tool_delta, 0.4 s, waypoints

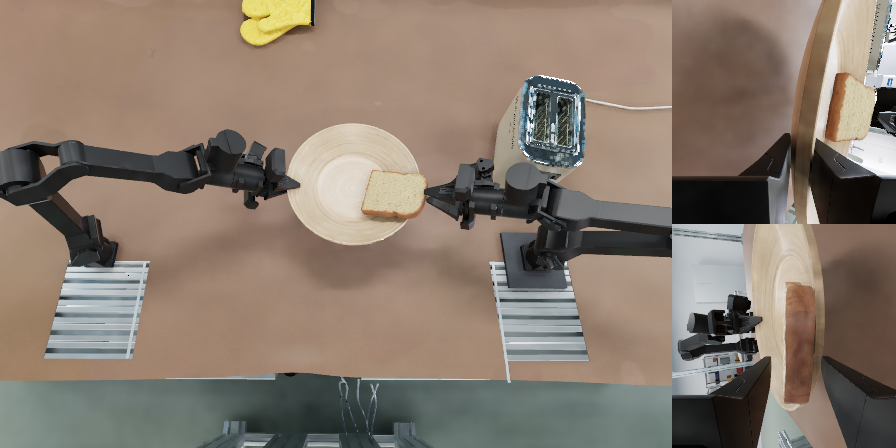R 217 768 362, -90 35 26, 35 94 -7, 35. L -80 812 405, 87 49 7, 48 -87 4, 6. Camera 946, 2 93 36, 100 -2 0

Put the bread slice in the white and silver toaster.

R499499515500500500501 L500500500500500500494
